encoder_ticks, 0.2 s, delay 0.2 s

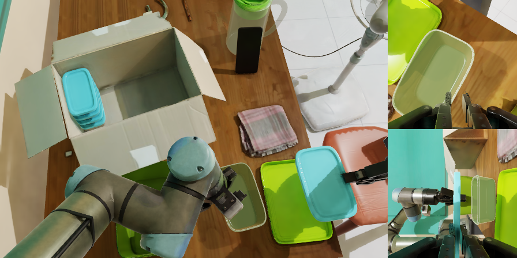R joints -130 -124 -103 -134 137 91, 287 -421 146, -5 100 -1, -1 -1 -100, 9. L joints -118 -90 -129 -45 78 -63, 290 -107 102, -2 -21 -98, -57 80 -17, 18. Camera 119 -26 901, 41 -5 -91, -12 -99 0
569,639,878,528,3603,3083,9,706,1022,576,1532,2941,1333,18

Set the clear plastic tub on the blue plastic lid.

569,639,878,528,3603,3083,0,742,1052,553,1531,2897,1154,18
